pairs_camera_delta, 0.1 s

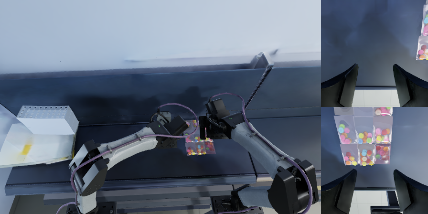R 231 134 864, -1 16 99, 100 -3 2, 68. L 13 168 866, -1 8 100, 100 -4 1, 64. Camera 914, -1 -57 -82

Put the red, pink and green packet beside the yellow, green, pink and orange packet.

done
